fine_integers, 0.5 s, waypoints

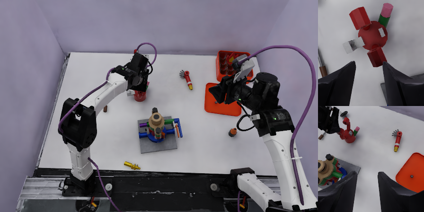R 285 -193 338, 79 53 -32, 51 -85 -14, 31. L 429 113 145, 61 -2 -79, -15 -98 -9, 41. Camera -166 15 965, 51 0 -86, 0 -100 0
28468,-19287,33816,-21973,-4929,-15098,3076,42880,11278,14501,-29251,2728,-10032,4122

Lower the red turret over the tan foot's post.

28475,-19273,33836,-21969,-4930,-15104,3104,46643,11453,14588,-26824,-1655,-13872,4126
